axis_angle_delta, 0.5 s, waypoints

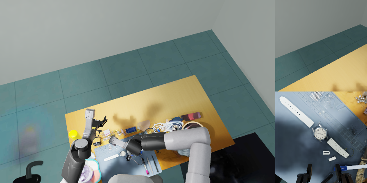R 286 27 89, 3 6 -100, 87 -48 0, 46. L 469 220 241, 82 -11 -57, -15 -99 -2, 70. Camera 65 3 1325, 47 -1 -88, 1 -100 2

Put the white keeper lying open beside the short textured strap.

right position: 0.2 0.4 3.1; rotation: 0.43 -0.86 0.26 0.7; gripper: 6.0
left rotation: 0.99 0.16 -0.03 0.1
